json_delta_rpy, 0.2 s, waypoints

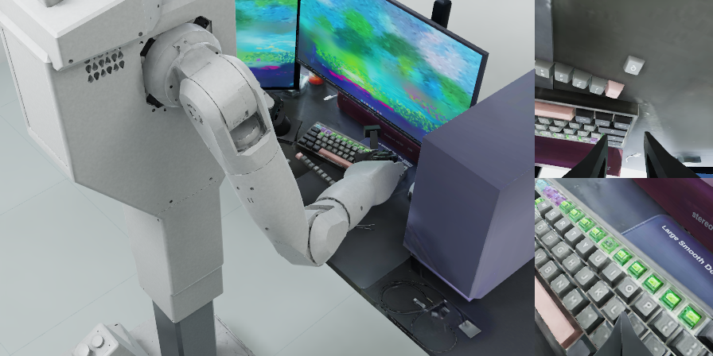R 613 -45 37, 42 66 -63, 84 -54 -1, 0. L 481 131 72, 48 8 -88, -36 93 -11, 28. Base. Camera -638 -1107 1563, 46 55 -70, 77 -64 0

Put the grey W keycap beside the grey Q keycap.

{"right": {"position": {"x": -2.1, "y": 1.3, "z": -8.9}, "rotation": {"roll": -1.8, "pitch": 0.8, "yaw": -1.4}}, "left": {"position": {"x": 7.9, "y": -4.2, "z": 8.5}, "rotation": {"roll": -2.9, "pitch": 1.9, "yaw": 6.5}, "grip": 0.33}}
